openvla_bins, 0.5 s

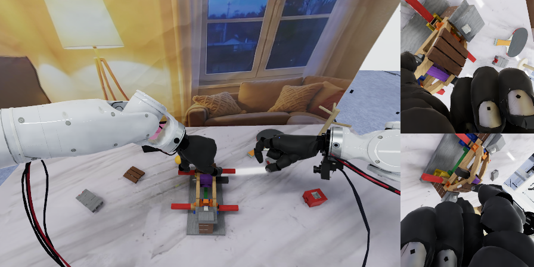R 172 82 465, -65 73 19, 26 45 -85, 20, tips -53 -115 189, -42 -143 198, -50 -116 104, -25 -109 113, -14 -106 107. L 8 88 537, 3 51 86, 100 1 -4, 74, tips -45 94 214, -31 182 219, -23 116 122, -2 109 119, 11 106 112. Camera 619, -2 -72 -69

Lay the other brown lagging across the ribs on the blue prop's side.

128 128 128 128 128 128 61 128 128 128 128 128 128 128 128 128 128 128 128 128 128 128 116 128 132 127 107 108 206 128 128 128 128 128 128 128 128 128 128 128 128 128 128 128
